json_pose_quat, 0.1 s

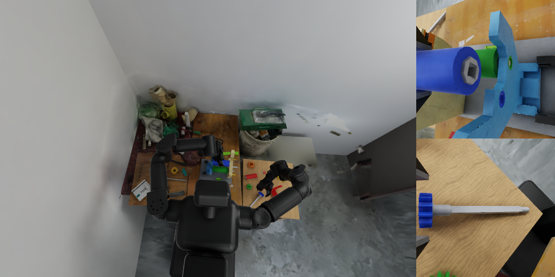R 238 -399 16, -44 7 -90, 64 72 -26, 64. L 380 -70 201, -18 -39 -91, 98 -2 -18, 44. Camera -85 14 1424, 47 2 -88, 9 -100 2
{"right": {"position": [0.238, -0.399, 0.016], "rotation": [0.222, -0.370, -0.901, 0.051], "gripper": 0.064}, "left": {"position": [0.380, -0.070, 0.201], "rotation": [0.074, 0.686, 0.694, -0.204], "gripper": 0.044}}

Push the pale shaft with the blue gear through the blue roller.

{"right": {"position": [0.235, -0.397, 0.007], "rotation": [0.226, -0.365, -0.902, 0.052]}, "left": {"rotation": [0.075, 0.686, 0.695, -0.204], "gripper": 0.027}}
